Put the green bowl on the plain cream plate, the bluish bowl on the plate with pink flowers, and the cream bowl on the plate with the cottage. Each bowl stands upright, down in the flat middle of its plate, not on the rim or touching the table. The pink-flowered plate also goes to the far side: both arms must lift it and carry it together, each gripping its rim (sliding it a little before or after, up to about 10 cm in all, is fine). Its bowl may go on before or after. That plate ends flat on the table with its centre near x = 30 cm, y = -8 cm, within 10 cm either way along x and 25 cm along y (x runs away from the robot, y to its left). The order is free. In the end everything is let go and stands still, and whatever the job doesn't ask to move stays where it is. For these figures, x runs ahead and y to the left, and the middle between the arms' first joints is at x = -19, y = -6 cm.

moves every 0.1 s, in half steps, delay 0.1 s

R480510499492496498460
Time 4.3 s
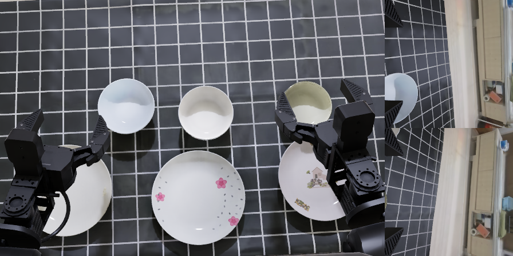C579 R555714315482554582598500522108e578645182 L444724304511558581599498488108e432648175

R460520500486492499460
R442522507482488499460e529514547
R436526507478486497460e535516560
R444518509484486497467
R442518509484488499477
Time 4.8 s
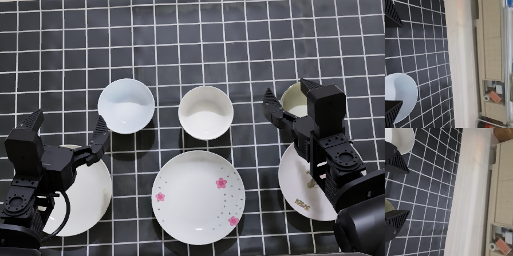C579 R544721314477567570596502529055e582647191 L444724304511558581599498488108e432648175

R438530503478488497488
R442522507482488499500e504516566
R448520509484490499500e508512568
R460526506484490497500
R458520506486490499500
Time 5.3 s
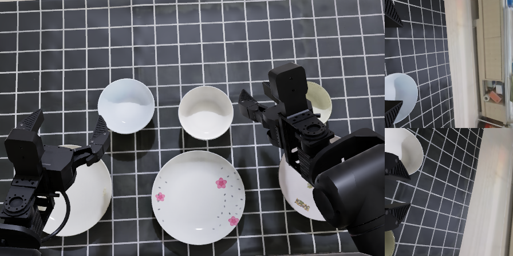C579 R530728314472579555592507538038e581651204 L444724304511558581599498488108e432648175

R466516506488492499500
R478510505494496498500
R484510505496496500500e508500530
R486514501494496500500e512498531
R492512504494496498500
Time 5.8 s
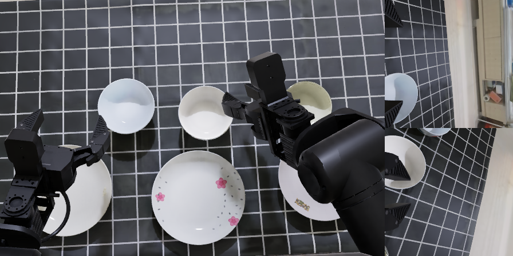C579 R524732314469583546590510542038e579652213 L444724304511558581599498488108e432648175

R490510503496496498500
R488510503496498498500
R488510501494498498500
R488510503494498500500e508498528
R492506502e515496523
